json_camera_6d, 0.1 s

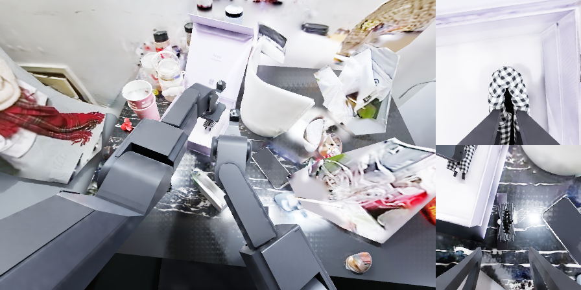R 37 22 574, 5 8 100, 99 11 -5, 55. L -17 -101 732, 17 27 95, 86 42 -27, 13. Base. Camera 614, 0 -50 -87
{"right": {"position": [0.037, 0.022, 0.574], "rotation": [0.110, -0.991, 0.071, 0.993, 0.106, -0.054], "gripper": 0.055}, "left": {"position": [-0.017, -0.101, 0.732], "rotation": [0.475, -0.865, 0.160, 0.864, 0.424, -0.270], "gripper": 0.013}, "base": [0.000, 0.000, 0.000]}

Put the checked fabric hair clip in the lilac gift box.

{"right": {"position": [0.037, 0.022, 0.573], "rotation": [0.110, -0.991, 0.071, 0.993, 0.106, -0.055], "gripper": 0.055}, "left": {"position": [-0.021, -0.094, 0.742], "rotation": [0.470, -0.866, 0.172, 0.868, 0.418, -0.268], "gripper": 0.006}, "base": [0.000, 0.000, 0.000]}
